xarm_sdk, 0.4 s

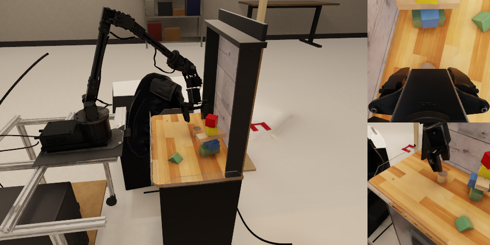R 328 24 71, 8 -41 -91, -98 -19 0, 51. Camera 165 -673 466, 15 85 -50, 99 -17 0
arm.set_servo_cartesian([327.9, 24.4, 71.0, 179.9, -24.3, -79.2])
arm.set_gripper_position(833)

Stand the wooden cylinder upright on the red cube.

arm.set_servo_cartesian([326.8, 30.0, 60.9, 179.5, -25.6, -77.4])
arm.set_gripper_position(850)
